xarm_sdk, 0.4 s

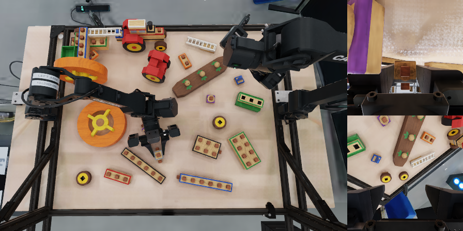R 106 -223 253, 45 6 -89, 55 77 33, 70. L -158 37 26, -85 -19 -49, 23 -97 -3, 31. Camera -172 -22 805, 20 0 -98, -1 -100 0
right.set_servo_cartesian([105.9, -222.9, 252.7, 159.7, 18.4, 138.0])
right.set_gripper_position(746)
left.set_servo_cartesian([-158.1, 36.5, 25.7, -176.6, 60.8, 16.2])
left.set_gripper_position(332)

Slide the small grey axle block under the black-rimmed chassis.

right.set_servo_cartesian([105.8, -223.0, 252.5, 159.7, 18.4, 138.1])
right.set_gripper_position(764)
left.set_servo_cartesian([-158.1, 36.9, 21.8, -177.3, 61.2, 15.4])
left.set_gripper_position(0)
